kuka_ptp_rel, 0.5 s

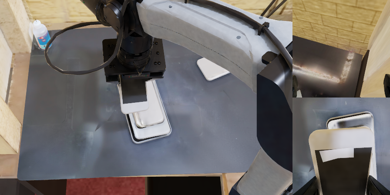R joints 23 98 76 -65 0 37, 296 -107 108, 6 2 -100, -25 -97 -3, 52. L joints 19 51 65 -49 16 10, 271 274 313, 83 -1 -56, 0 -100 2, 98. Camera -5 4 721, 37 -18 -91, -36 -93 4

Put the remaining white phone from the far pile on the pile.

R: PTP_REL {A1 -0.43, A2 2.08, A3 -4.75, A4 4.71, A5 -0.53, A6 -7.12}
R: GRIP(46.4)
L: GRIP(98.2)
